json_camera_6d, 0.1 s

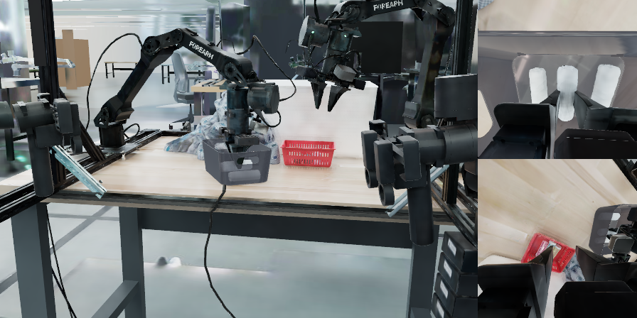R 223 -140 1225, -21 96 19, -92 -13 -37, 33. L -4 12 1213, -1 97 22, 31 21 -93, 17. Camera 316, 0 -97 -22
{"right": {"position": [0.223, -0.140, 1.225], "rotation": [0.331, 0.258, -0.908, -0.919, -0.130, -0.372], "gripper": 0.033}, "left": {"position": [-0.004, 0.012, 1.213], "rotation": [0.952, -0.061, 0.300, 0.306, 0.215, -0.927], "gripper": 0.017}}

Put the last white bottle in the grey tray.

{"right": {"position": [0.223, -0.140, 1.225], "rotation": [0.331, 0.259, -0.907, -0.919, -0.128, -0.372], "gripper": 0.033}, "left": {"position": [-0.004, 0.014, 1.213], "rotation": [0.952, -0.063, 0.300, 0.306, 0.214, -0.928], "gripper": 0.036}}
